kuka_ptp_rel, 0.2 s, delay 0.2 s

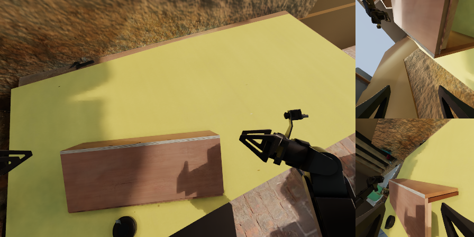R joints 17 17 -10 -107 -81 31 63, 396 -165 175, 46 86 -20, 50 -44 -75, 80. L joints -26 -42 25 76 -56 55 86, 334 427 183, 46 -86 -21, 46 43 -78, 69. Torso joints 44. Base. Camera 219 26 584, 50 0 -87, 0 -100 0

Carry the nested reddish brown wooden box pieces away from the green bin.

R: PTP_REL {A1 0.00, A2 0.42, A3 -0.39, A4 -1.41, A5 -0.34, A6 -0.80, A7 0.25}
R: GRIP(81.0)
L: PTP_REL {A1 -0.30, A2 1.00, A3 1.59, A4 0.93, A5 0.22, A6 -1.43, A7 1.66}
L: GRIP(69.2)
SET_torso({t1 3.0})
